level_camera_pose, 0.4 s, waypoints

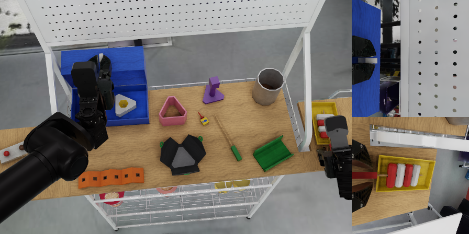R 438 970 368, 27 79 55, 94 -34 3, 27. L -200 820 566, -7 32 95, 100 -1 8, 12. Camera 1100, 0 90 43, 100 0 0
R609742342527579555594466503027 L450705392493532595600499508012

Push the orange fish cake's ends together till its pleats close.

R609742342527579555594466503028 L450708391493533594600499508026
